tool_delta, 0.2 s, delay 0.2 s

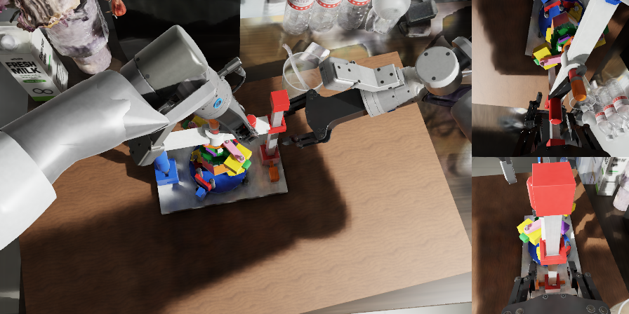R 87 810 328, -86 48 -14, -16 -1 99, 42. L 12 715 297, 33 93 15, -48 2 88, 35. Camera 1042, 0 95 32, 100 0 0

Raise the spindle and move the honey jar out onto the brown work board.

R475454516457514517530 L505505470503500452493
